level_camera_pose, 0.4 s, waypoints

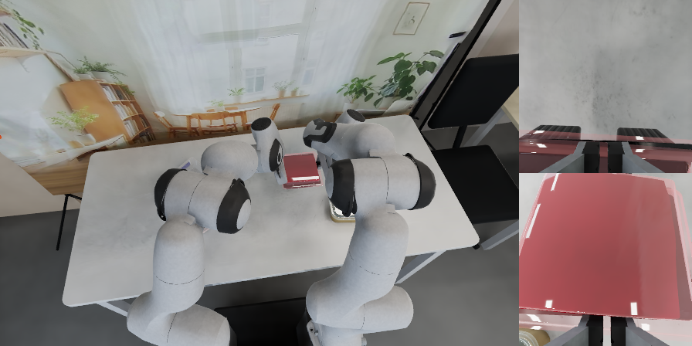R 218 1031 718, -31 95 -4, -14 -1 99, 5. L 66 1034 705, 27 96 2, -14 1 99, 6. Camera 1182, -2 83 55, 100 2 0
R554758430469595496486499599005 L517759426527596502486501599006

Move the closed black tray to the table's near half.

R537756412469595497489500599008 L504756409531595503489501599007
